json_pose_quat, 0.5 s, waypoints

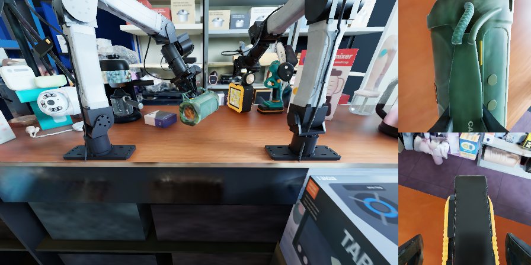R 450 -207 194, 69 25 -68, 33 -94 -1, 74. L 241 28 143, -1 -49 -87, -46 -77 44, 19. Camera -418 -10 279, 90 2 -43, 2 -100 -1
{"right": {"position": [0.450, -0.207, 0.194], "rotation": [0.070, -0.903, -0.153, -0.394], "gripper": 0.074}, "left": {"position": [0.241, 0.028, 0.143], "rotation": [0.246, 0.940, -0.229, 0.055], "gripper": 0.019}}

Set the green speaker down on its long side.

{"right": {"position": [0.450, -0.209, 0.186], "rotation": [0.067, -0.909, -0.150, -0.382], "gripper": 0.073}, "left": {"position": [0.230, 0.022, 0.103], "rotation": [0.265, 0.925, -0.268, 0.039], "gripper": 0.000}}
